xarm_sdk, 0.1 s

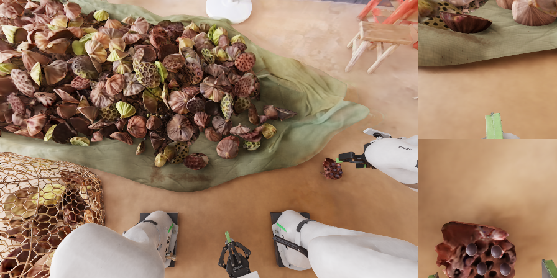R 278 -568 93, 0 0 -100, -27 -96 0, 87. L -8 2 103, 87 28 -40, 31 -95 0, 0. Camera 172 76 779, 32 0 -95, 0 -100 0
right.set_servo_cartesian([278.1, -568.0, 92.7, -179.9, 0.2, -15.8])
right.set_gripper_position(848)
left.set_servo_cartesian([-7.7, 1.6, 103.4, -179.8, -66.5, 17.7])
left.set_gripper_position(0)

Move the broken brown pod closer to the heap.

right.set_servo_cartesian([298.3, -562.2, 63.2, -179.8, 0.2, -17.4])
right.set_gripper_position(850)
left.set_servo_cartesian([-7.6, 1.6, 103.4, -179.7, -66.5, 17.6])
left.set_gripper_position(3)
